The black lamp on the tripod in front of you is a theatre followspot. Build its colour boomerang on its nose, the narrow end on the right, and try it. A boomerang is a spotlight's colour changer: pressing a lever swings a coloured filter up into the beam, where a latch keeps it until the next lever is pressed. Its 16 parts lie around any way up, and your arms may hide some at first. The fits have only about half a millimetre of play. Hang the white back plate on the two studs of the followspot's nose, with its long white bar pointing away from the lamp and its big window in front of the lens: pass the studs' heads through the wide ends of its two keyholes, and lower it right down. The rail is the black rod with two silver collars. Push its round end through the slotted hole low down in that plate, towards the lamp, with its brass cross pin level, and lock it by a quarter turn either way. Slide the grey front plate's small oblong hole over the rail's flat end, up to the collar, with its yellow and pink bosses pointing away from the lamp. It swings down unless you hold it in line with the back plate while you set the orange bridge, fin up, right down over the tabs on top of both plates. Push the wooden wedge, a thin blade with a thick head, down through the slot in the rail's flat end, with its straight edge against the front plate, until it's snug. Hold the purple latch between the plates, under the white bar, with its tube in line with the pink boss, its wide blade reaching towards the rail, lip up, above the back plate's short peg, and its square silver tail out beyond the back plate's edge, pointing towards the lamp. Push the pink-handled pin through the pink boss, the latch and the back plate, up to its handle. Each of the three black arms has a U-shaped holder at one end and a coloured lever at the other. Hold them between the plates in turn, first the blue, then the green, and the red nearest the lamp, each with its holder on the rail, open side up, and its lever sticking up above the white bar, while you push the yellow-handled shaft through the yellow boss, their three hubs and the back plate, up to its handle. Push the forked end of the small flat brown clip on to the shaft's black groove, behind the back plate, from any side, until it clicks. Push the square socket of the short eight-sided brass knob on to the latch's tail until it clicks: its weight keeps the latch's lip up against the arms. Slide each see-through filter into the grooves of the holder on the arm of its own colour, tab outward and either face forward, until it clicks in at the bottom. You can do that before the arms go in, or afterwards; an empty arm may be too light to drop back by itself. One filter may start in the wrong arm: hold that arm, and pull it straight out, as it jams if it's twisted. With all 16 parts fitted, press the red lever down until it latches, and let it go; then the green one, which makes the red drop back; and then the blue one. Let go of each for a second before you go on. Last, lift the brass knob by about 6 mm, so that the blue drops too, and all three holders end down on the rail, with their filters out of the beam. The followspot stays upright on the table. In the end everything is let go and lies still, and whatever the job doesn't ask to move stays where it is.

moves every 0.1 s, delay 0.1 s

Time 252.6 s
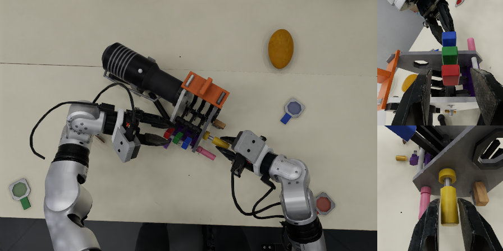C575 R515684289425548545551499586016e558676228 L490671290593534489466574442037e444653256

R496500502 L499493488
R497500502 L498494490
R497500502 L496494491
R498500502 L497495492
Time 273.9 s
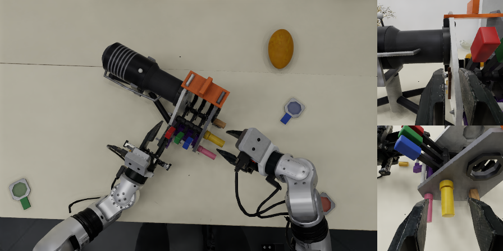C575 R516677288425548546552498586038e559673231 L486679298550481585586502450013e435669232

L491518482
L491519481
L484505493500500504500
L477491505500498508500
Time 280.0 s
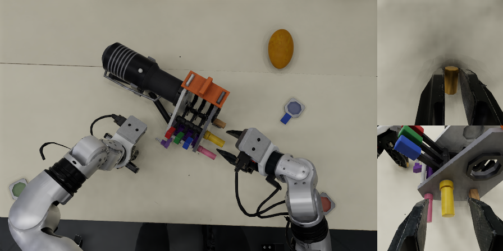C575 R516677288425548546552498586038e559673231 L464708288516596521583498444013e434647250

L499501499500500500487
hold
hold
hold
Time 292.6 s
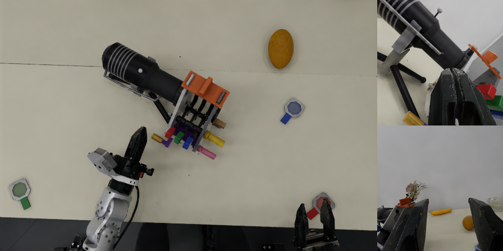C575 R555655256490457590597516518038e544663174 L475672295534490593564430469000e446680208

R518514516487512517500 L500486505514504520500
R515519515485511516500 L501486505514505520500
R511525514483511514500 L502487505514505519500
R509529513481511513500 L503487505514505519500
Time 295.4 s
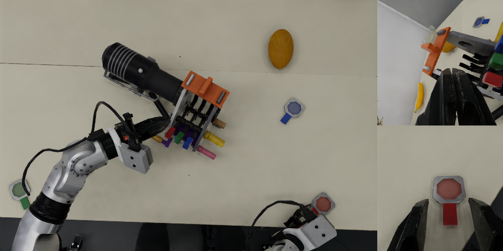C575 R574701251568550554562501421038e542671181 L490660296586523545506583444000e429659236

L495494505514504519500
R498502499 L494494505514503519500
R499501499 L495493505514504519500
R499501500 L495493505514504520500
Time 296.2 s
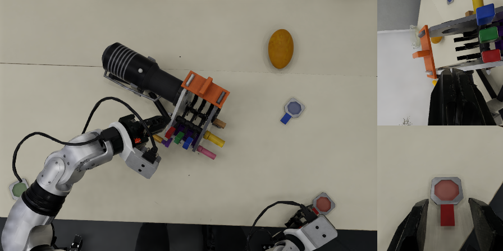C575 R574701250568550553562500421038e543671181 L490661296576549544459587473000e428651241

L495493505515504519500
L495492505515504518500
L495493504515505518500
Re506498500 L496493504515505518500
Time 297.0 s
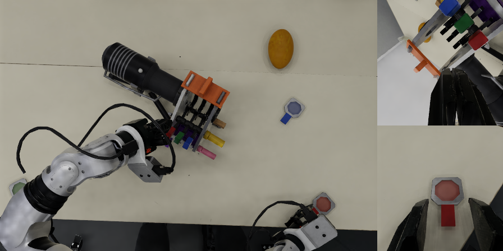C575 R574701250568550553562500421038e544670181 L490662295559563551423564509000e430646245

L498494503515507518500
L499495502515507517500
L500496502515508517500
L500496501515509517500
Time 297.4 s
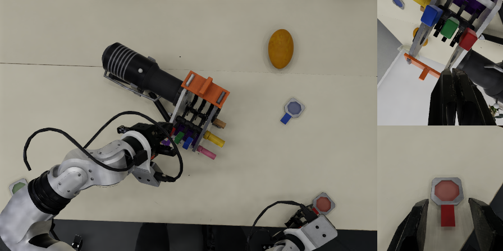C575 R574701250568550553562500421038e544670181 L491663294550566555414543527000e431644247

L500496501515509517500
L499495503510505511500
L499494505506501504500
L498492506503499500500
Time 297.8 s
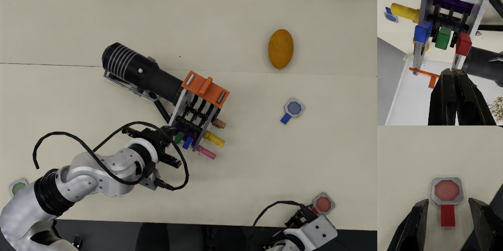C575 R574701250568550553562500421038e545670181 L492664292545567559412524541000e432643248

L497491506503498499500
L497491506503498499500
L497491506503498499500
L497492506502498499500
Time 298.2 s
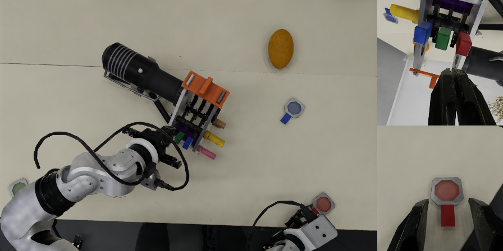C575 R574701250568550553562500421038e545670181 L492664292545567559412523541000e432643249

L498494504
L499497502
hold
hold
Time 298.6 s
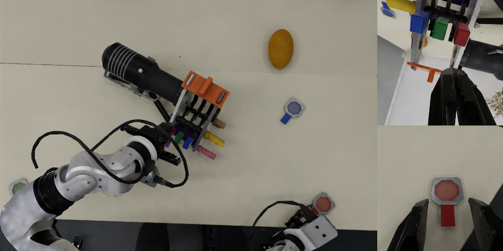C575 R574701250568550553562500421038e545670181 L491662294544565561411523540000e432643249

hold
L501502498504504506500
L502505497508507512500
L499508498512508517500
L498510500512508519500
L497516500508505513500
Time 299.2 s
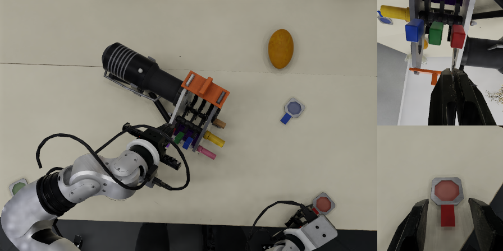C575 R574701250568550553562500421038e545670181 L491663293541565564412508547000e432643249

L498521498504502507500
L495523492
L495519488
L494518486
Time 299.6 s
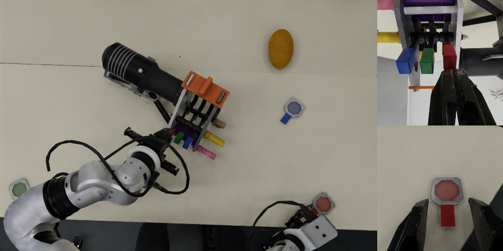C575 R574701250568550553562500421038e545670181 L489670292536565566413498550000e432646248

L495517488
L496519490
L497520492
L498521495
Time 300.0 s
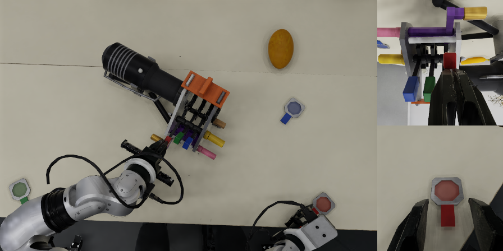C575 R574701250568550553562500421038e545670181 L487677288536565566413498550000e429650243

Re506498500 L499520497
Re506498500 L501516498
L502509499
L502505499
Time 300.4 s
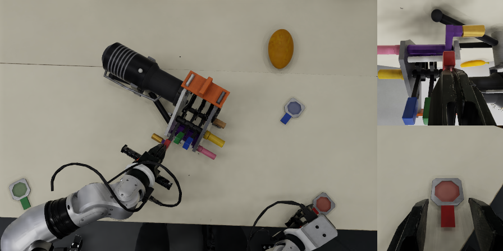C575 R575701250568550553562500421038e546670181 L486683287536564567413497549000e428653239

L502503498
L502503497
L501499495
L500495494
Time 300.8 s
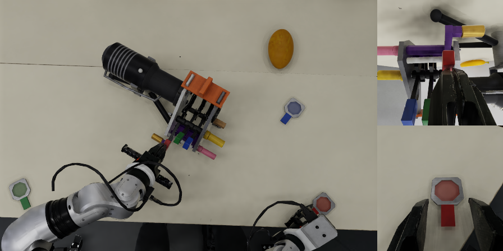C575 R574701250568550553562500421038e546670181 L486683287536564568413497549000e428653239

L499492493
L500492494
L500492494
L500492495
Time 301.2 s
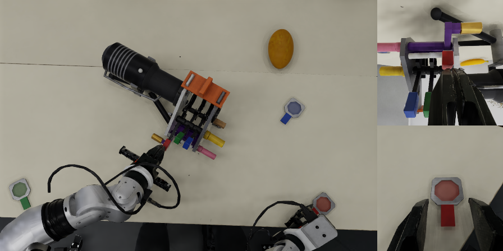C575 R574701250568550553562500421038e546670181 L485681286536564568413497550000e427651239

L500492495
L501494496
L501497497
hold
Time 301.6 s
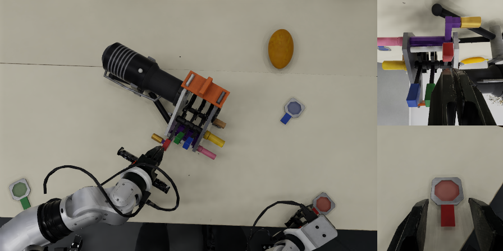C575 R574701250568550553562500421038e546670181 L485679285536564568413497550000e427650239

hold
hold
R500506499
R499511499
R499513499501501500500
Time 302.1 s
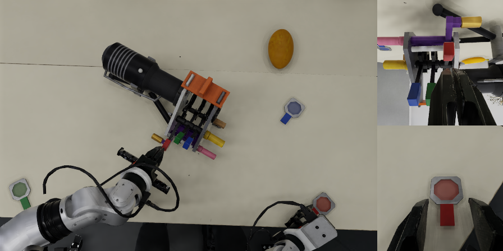C575 R575702250568550553561500421038e546670181 L485678285537564567413497550000e426650239

R500511500
R500507500
R500506500
R500506500
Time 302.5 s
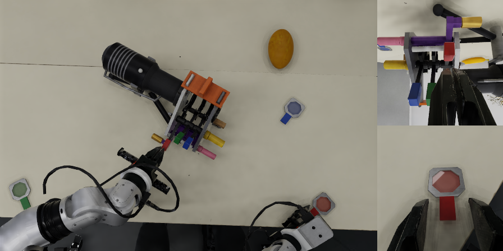C575 R574706250569550552560501420038e544671182 L485678285537564567413497550000e426650239

R500507500
R500507500
R500505501
hold
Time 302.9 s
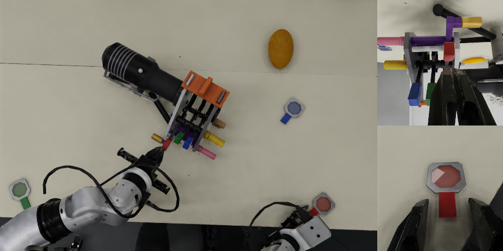C575 R574709250569550553560501420038e544671182 L485678285537564567413497550000e426650239

R499501500499500499462
R499501499499500499462
R499501499499499500476
R500501500499499500485
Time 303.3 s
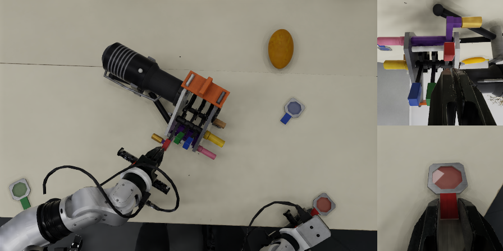C575 R575709250569549552560501420016e544672183 L485678285537564567413497550000e426650239

R499501500499499500485
R499501499499500500485
hold
hold
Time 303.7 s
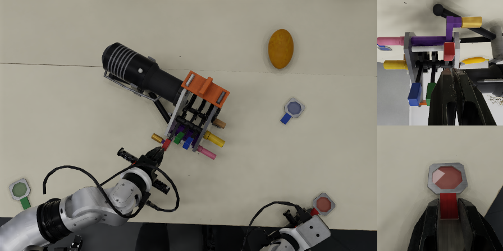C575 R574709250569549553561500420016e544672183 L485678285537564567413497550000e426650239

hold
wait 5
R500490500
R501481500
R500474513505494496490
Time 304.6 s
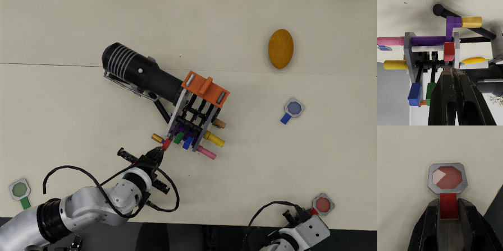C575 R574708250569551552561499421016e544672183 L485678285537564567413497550000e426650239

R501470527511489492490
R501472533513486488490
R501472534514485486490
R499475532513485485490
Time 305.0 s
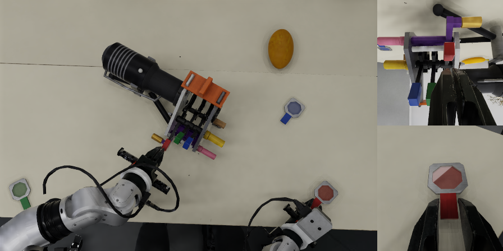C575 R574700257565540564571499429016e548671184 L485678285537564567413497550000e426650239

R497475532512484485490
R494474531512484485490
R493473530512483485490
R490473528512483485490
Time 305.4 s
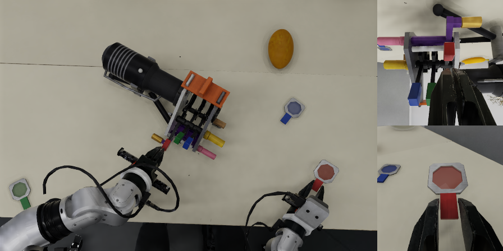C575 R573693268556522580582493444016e552672187 L485678285537564567413497550000e426650239

R488472527512483485490
R485472525512483486490
R483471524512483486490
R482471523512483485490
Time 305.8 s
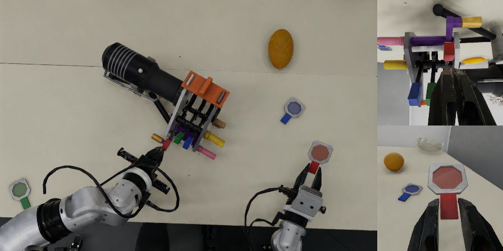C575 R568686277541505591590484460016e557672192 L485678285537564567413497550000e426650239

R480471523512483485490
R479471520512483485490e507502515
R477472518512483485490
R477471516512484485490
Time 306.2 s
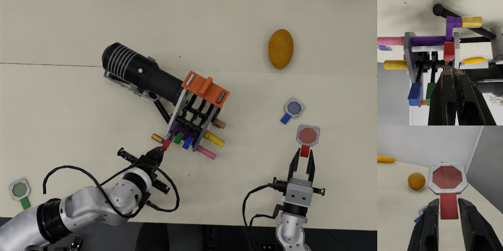C575 R561678285520490597593471478016e561673197 L485678285537564567413497550000e426650239

R477470516512483484490
R475472513511483484490
R473474511511483484490
R473475509511484484490
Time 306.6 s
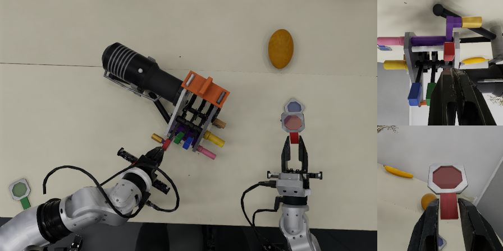C575 R553671290498479598589456493016e564672202 L485678285537564567413497550000e426650239

R473475509512484484490
R473477507511484483490
R472478505511484483490
R473480503511485483490
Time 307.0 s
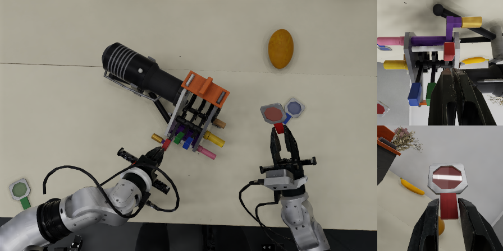C575 R543665294475473593580440504016e567671208 L485678285537564567413497550000e426650239

R473480503511485483490
R474481502511485482490
R474482501511486482490
R475484499511486482490
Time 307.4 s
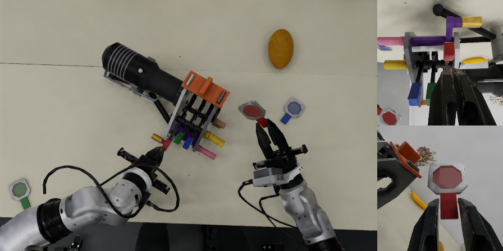C575 R534660295453473584564424511016e570669214 L485678285537564567413497550000e426650239

R476485499511487482490
R477486499511487481490
R478486499511488481490
R479488498511488481490
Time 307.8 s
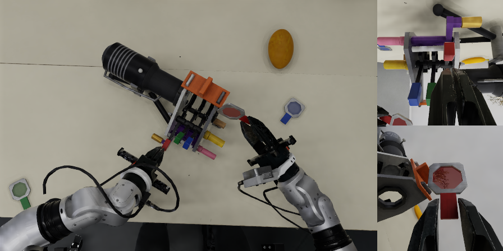C575 R525657295435478573544411512016e572666220 L485678285537564567413497550000e426650239

R481488498512489481490
R482490498512489481490
R483490499512490481490
R485491499512491480490
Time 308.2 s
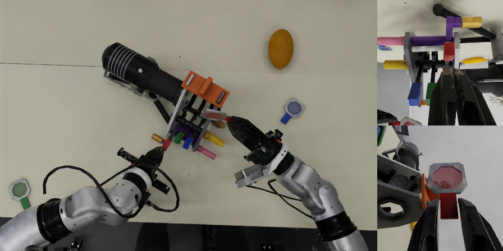C575 R517656294422488561520402507016e573662226 L485678285537564567413497550000e426650239

R486491499512491480490
R488492500512492480490
R488492500512492480490
R490492501513493480490
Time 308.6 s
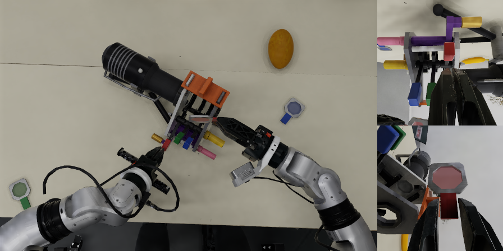C575 R511655294414502552496400497016e573658232 L485678285537564567413497550000e426650239

R491492502513493480490
R492492503513494480490
R493492503513495480490
R494492504514495480490
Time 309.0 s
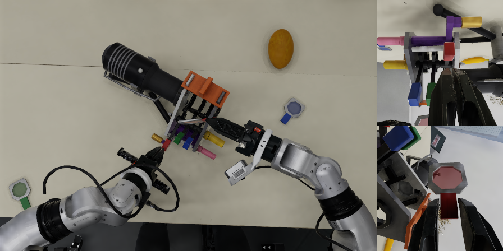C575 R507655294413518545472405484016e572654238 L485678285537564567413497550000e426650239

R495490504515495480490
R495490504515495480490
R497490506515496480490
R497489506515496481490
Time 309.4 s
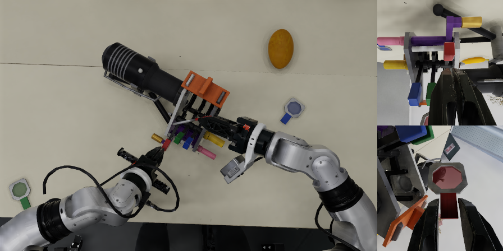C575 R504655294415532543454416471016e571650242 L485678285537564567413497550000e426650239

R496489507515496481490
R496488506515496481490
R496488506515497481490
R496488506515497481490
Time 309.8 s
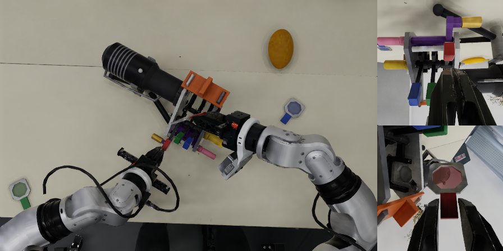C575 R502654295422545543438435457016e569644247 L485678285537564567413497550000e426650239

R496487506516497482490
R495487506516496482490
R496487506516496481490
R494487504515495481490
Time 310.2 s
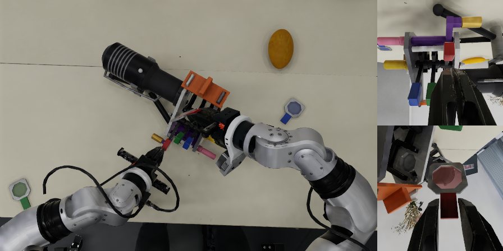C575 R500653297433557548427461444016e565639252 L485678285537564567413497550000e426650239

R496488505515496481490
R495490504515496482490
R495491504515495481490
R495491503515495481490
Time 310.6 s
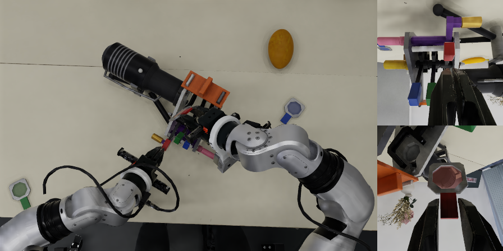C575 R497652297443564552426487434016e560633256 L485678285537564567413497550000e426650239

R495492502514495481490
R496494503514495481490
R495495503513494481490
R497496503513494480490
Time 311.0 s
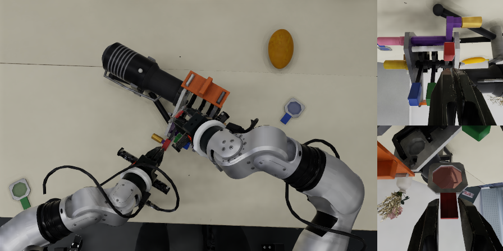C575 R494653296454569556432513428016e554629259 L485678285537564567413497550000e426650239

R499498503513495480490
R501499504512495480490
R501499505511496482490
R502496506509498487490
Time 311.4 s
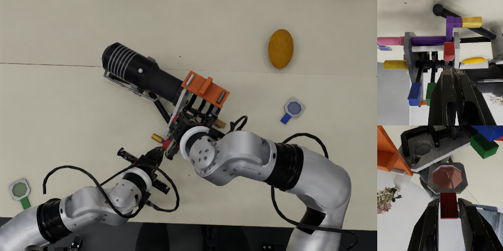C575 R492656295467573559445536425016e548625261 L485678285537564567413497550000e426650239

R504494508509499489490
R505491511510500490490
R505491512511500490490
R505490512509500492490
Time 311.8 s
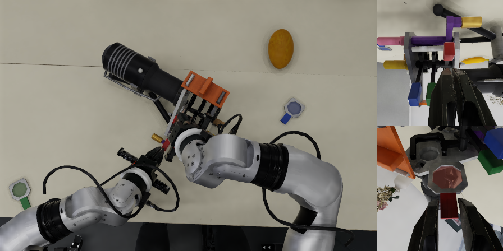C575 R493659296476573563454549426016e544624261 L485678285537564567413497550000e426650239

R504488509507500495490
R502487507505501498490
R501487505504501500490
R500487505504501501490
